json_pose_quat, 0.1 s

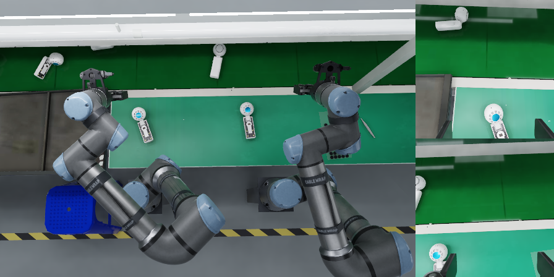R 377 -372 411, 47 -2 -88, -3 -100 1, 88. L 375 364 376, 43 -1 -90, 3 -100 2, 88. Camera -17 6 1494, 19 0 -98, -2 -100 0
{"right": {"position": [0.377, -0.372, 0.411], "rotation": [0.008, 0.970, -0.015, 0.243], "gripper": 0.088}, "left": {"position": [0.375, 0.364, 0.376], "rotation": [0.008, 0.975, 0.018, 0.222], "gripper": 0.088}}

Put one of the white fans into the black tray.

{"left": {"position": [0.374, 0.353, 0.244], "rotation": [0.028, 0.988, 0.096, 0.117]}}
